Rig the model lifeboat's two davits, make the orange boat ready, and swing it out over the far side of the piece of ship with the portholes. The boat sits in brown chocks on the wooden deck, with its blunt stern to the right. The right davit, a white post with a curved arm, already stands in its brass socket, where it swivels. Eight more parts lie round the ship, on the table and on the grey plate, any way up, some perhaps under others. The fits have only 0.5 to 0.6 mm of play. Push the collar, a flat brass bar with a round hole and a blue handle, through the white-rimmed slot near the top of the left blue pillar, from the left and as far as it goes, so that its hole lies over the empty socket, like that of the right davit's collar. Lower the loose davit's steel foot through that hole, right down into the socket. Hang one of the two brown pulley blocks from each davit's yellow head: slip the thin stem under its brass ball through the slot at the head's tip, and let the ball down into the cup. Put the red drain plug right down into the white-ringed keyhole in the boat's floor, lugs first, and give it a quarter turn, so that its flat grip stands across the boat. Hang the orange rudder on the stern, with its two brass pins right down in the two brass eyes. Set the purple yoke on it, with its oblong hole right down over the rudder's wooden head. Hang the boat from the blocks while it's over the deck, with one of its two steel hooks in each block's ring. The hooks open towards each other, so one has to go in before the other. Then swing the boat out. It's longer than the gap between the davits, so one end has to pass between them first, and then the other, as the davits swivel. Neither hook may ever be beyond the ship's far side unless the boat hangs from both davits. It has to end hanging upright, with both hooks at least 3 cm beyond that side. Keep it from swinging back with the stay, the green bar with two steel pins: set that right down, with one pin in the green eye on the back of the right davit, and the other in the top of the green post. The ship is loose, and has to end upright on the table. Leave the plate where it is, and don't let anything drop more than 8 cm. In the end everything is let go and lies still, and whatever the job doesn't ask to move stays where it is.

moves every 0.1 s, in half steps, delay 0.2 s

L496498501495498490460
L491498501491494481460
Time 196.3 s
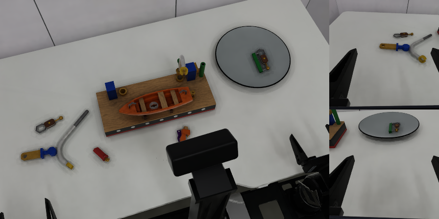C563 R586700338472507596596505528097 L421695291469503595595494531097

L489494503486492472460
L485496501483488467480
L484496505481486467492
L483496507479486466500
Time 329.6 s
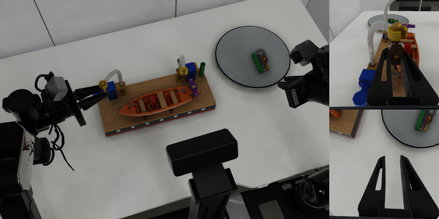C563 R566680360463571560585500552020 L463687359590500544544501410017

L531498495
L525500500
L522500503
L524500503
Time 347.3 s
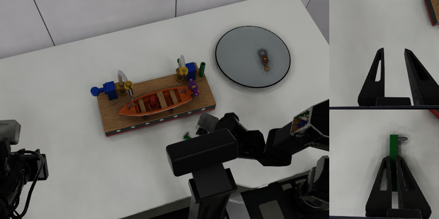C563 R517723339435568534547502588015 L425680318497571570600500505029

hold
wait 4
R510488495
R519478491
R527468488
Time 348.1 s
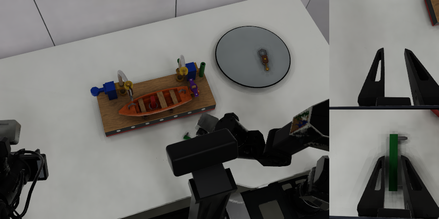C563 R517723339435568534547501588021 L425680318497571570600500505029

R530466484
R527470488
R522474490
R512484495
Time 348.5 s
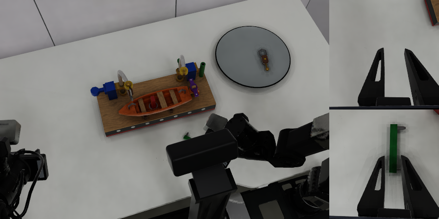C563 R522718336435569533547502588021 L425680318497571570600500505029

R503492499
hold
hold
hold
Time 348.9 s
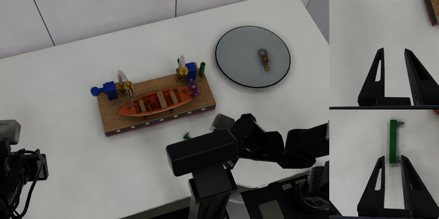C563 R525716335435568533547502588021 L425680318497571570600500505029

R509498519500508500518
R516498536498514499518
R528496557498524499510
R535496568498528499500
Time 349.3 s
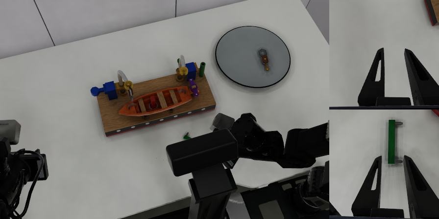C563 R525716336436569534549502587033 L425680318497571570600500505029

R531496556498524499500
R535494555498524499500
R540494559497526501500
R539494556499524502500
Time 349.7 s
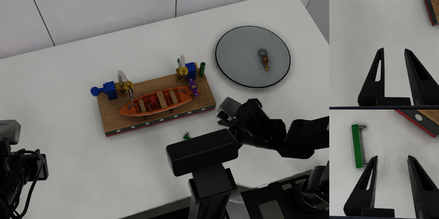C563 R531716347443570543562502579038 L425680318497571570600500505029

R544496554498524499500
R550496556498528499500
R546494552497526501500
R546494552497526501500
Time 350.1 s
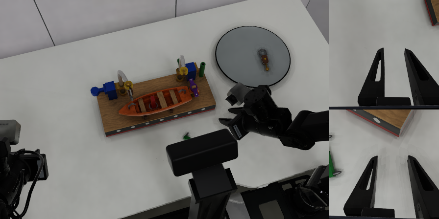C563 R539716357451571550574503568038 L425680318497571570600500505029

R551492558498528499500
R543494551500524500500
R539496554498524499500
R541496561496528499500
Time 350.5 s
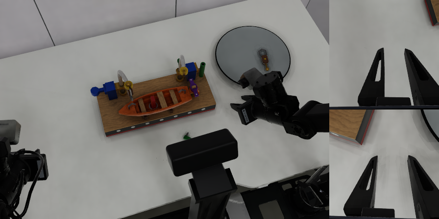C563 R548714367460571557584504554038 L425680318497571570600500505029

R534494557498524499500
R537496556498524499500
R544498560498528499500
R541498555498526499500
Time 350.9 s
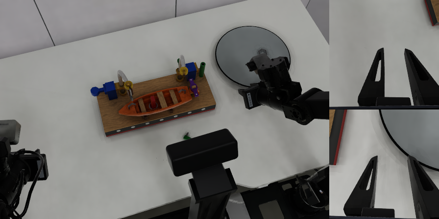C563 R554713377469573562591504541038 L425680318497571570600500505029

R544498554498526499500
R546498552498526499500
R545498550498524499500
R530500531498514499500
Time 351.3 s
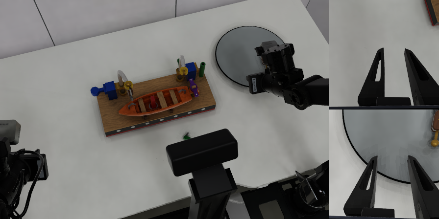C563 R561713387480574565597504525038 L425680318497571570600500505029

R526500523500512500500
R527500521500512500500
R526500523500512500500
R523500520498510499500
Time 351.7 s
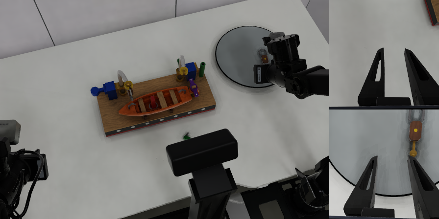C563 R567713393486574566599505515038 L425680318497571570600500505029

R520500517498508499500
R515498511
R513500511500506500500
R515500511500506500500
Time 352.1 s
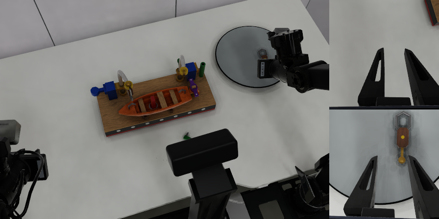C563 R570713396490575566599504510038 L425680318497571570600500505029

R517500512500508500500
R517500512500508500500
R510500507
R507500504
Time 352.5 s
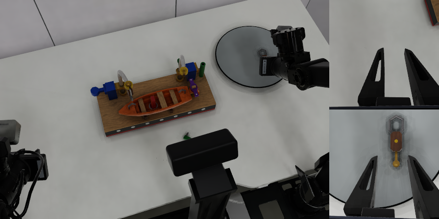C563 R572713397492575566600505507038 L425680318497571570600500505029

R506500502
R506500502
R506500502
R504500501
hold
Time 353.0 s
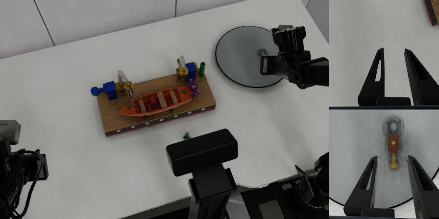C563 R573713398493575566600505505038 L425680318497571570600500505029

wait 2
R500514515504498493493
R496526526506496489493
R493528521503496490500
R493528515501498492494
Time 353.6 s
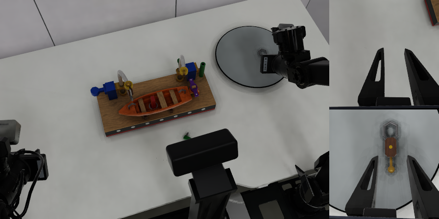C563 R573713400495573568600502505035 L425680318497571570600500505029

R491522514502498494494
R491522514502496494500
R493520510502496494500
R494512505
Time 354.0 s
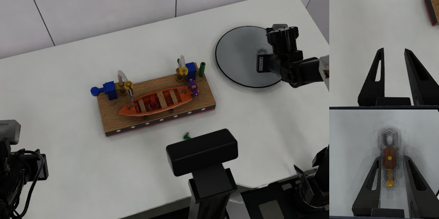C563 R573718404499572569600497506027 L425680318497571570600500505029

R494510505
R496510507
R497514510
R497512510
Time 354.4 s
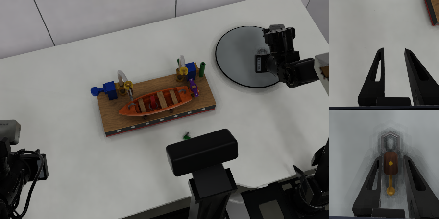C563 R573720406499572570600495506027 L425680318497571570600500505029

R496508507
R497504503
hold
R498504499500500500473
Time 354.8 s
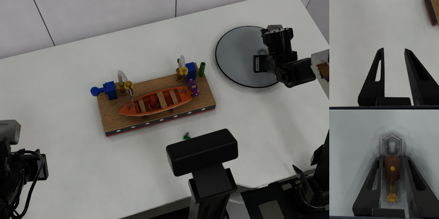C563 R572722407499571570600494507027 L425680318497571570600500505029

R498504499500500500473
R499502497500500500484
R499502497498500499484
R498502499500500500484
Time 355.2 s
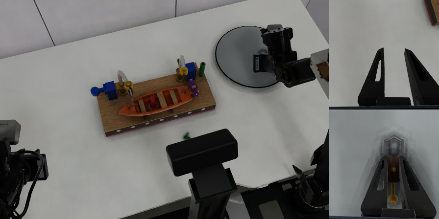C563 R572722408499571570600495507016 L425680318497571570600500505029

R500502500
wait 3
R500478500
R501456498
R482448498493504510490
R462440509491508520490
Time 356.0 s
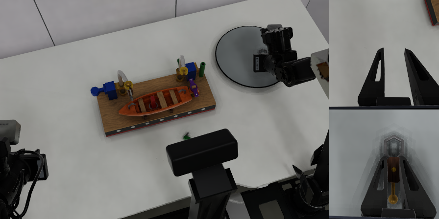C563 R573721407500573569600494507016 L425680318497571570600500505029

R443448507486508525490
R437456501481510526490
R437460493480512525490
R438462489478514524490
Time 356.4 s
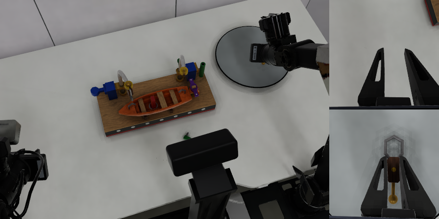C563 R566713407495579561600507499016 L425680318497571570600500505029

R443460482478514522490
R444458478479514521490
R447458469477516520490
R450456465476518517490
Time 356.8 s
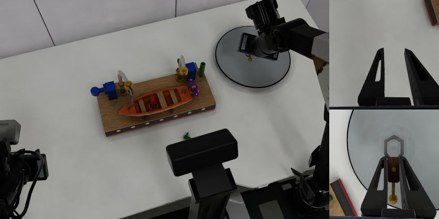C563 R556708403488587548596522484016 L425680318497571570600500505029

R454456458474518515490
R458456455474518515490
R461456450474520515490
R466456447475520513490
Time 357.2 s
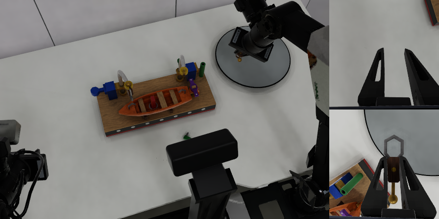C563 R548701395484593532590528465017 L425680318497571570600500505029

R464462449477520514490
R461470450478522516490
R454480458481520519490
R453486464483520522490
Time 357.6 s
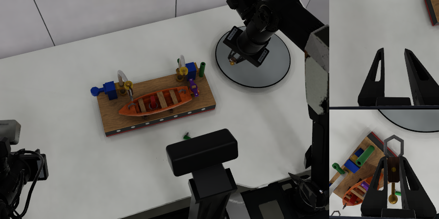C563 R541694385479596517579527446017 L425680318497571570600500505029

R450490467482520524490
R449492469481520526490
R450492467481518526490
R452490466480518523490
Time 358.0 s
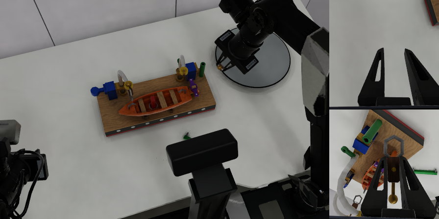C563 R532693378467594508565529429016 L425680318497571570600500505029

R455490465478518522490
R455490465478518522490
R458488461477516520490
R458486460475514519490
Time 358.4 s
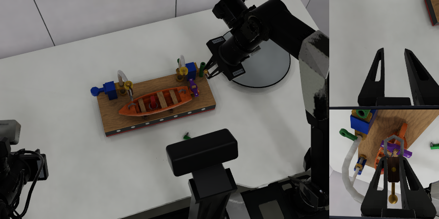C563 R523692372453588499549525416016 L425680318497571570600500505029

R458486460473514519490
R464488461476514517490
R477490472486508512490
R483488476487504508490
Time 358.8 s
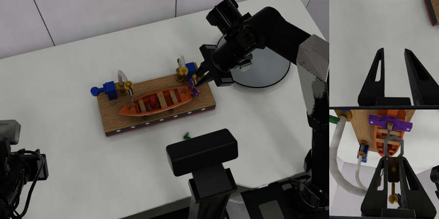C563 R515691365442581489535513407016 L425680318497571570600500505029

R482486478484506510490
R482488478487504508490
R485490481489504507490
R490490486494502506490
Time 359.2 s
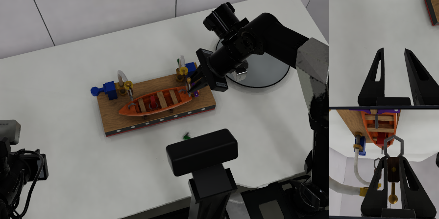C563 R511690361437576484529504404016 L425680318497571570600500505029

R494492498
R498492508
R498492514499500502490
R497492516497502503490
